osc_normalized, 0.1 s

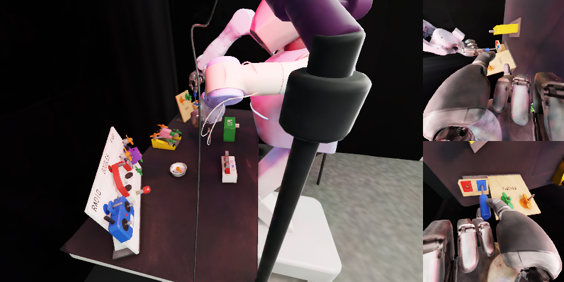R 538 -428 170, -1 -1 -100, -49 87 -1, 18, tips -49 -75 197, -46 -102 198, -28 -75 101, -8 -76 93, 11 -84 84. L 429 -141 139, -14 -93 -33, 71 14 -69, 33, tips -49 74 196, -47 116 195, -28 79 96, -7 80 91, 13 87 82. Camera 236 816 597, 12 -82 -55, -99 -15 0

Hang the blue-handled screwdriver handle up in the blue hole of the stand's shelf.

[-0.002, -0.001, -0.008, 0.000, 0.000, 0.000, 0.79, 0.000, 0.000, 0.000, 0.000, 0.000, 0.000, 0.000, 0.000, 0.000, 0.000, 0.000, 0.000, 0.000, 0.000, 0.000, 0.000, 0.000, 0.000, 0.000, 0.000, 0.000, 0.27, 0.000, 0.000, 0.000, 0.000, 0.000, 0.000, 0.000, 0.000, 0.000, 0.000, 0.000, 0.000, 0.000, 0.000, 0.000]
